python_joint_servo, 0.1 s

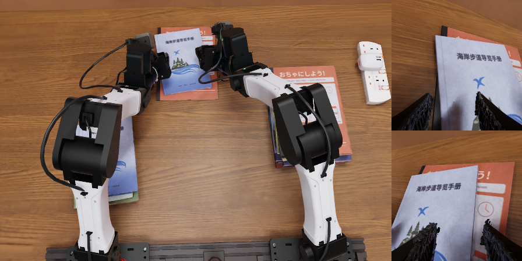R joints 20 137 91 8 -12 19, 571 -9 43, 67 46 -58, 29 -88 -37, 41. L joints -12 127 71 21 4 -23, 551 128 41, 78 -24 -57, -1 -93 37, 41. Camera 32 35 897, 32 -1 -95, -3 -100 0
right.servo_j([0.344, 2.396, 1.586, 0.132, -0.212, 0.326])
right.gripper.move(0.041)
left.servo_j([-0.211, 2.211, 1.238, 0.361, 0.076, -0.408])
left.gripper.move(0.041)

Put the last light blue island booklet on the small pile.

right.servo_j([0.345, 2.411, 1.553, 0.168, -0.210, 0.323])
left.servo_j([-0.210, 2.227, 1.211, 0.385, 0.077, -0.406])
